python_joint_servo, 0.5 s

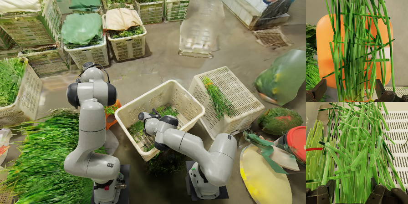R joints 60 99 -32 -68 8 153 110, 566 -56 -314, 29 -44 -85, -84 -55 0, 64. L joints -11 42 24 -100 -23 139 -10, 657 439 45, 3 2 -100, 56 -83 0, 87. Camera -186 37 1144, 56 -3 -83, -6 -100 0
right.servo_j([1.039, 1.732, -0.552, -1.179, 0.140, 2.664, 1.913])
right.gripper.move(0.064)
left.servo_j([-0.184, 0.734, 0.418, -1.747, -0.401, 2.420, -0.169])
left.gripper.move(0.087)

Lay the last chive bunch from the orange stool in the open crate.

right.servo_j([1.063, 1.544, -0.495, -1.401, 0.098, 2.730, 1.873])
left.servo_j([-0.112, 0.965, 0.362, -1.555, -0.443, 2.484, -0.158])
left.gripper.move(0.088)
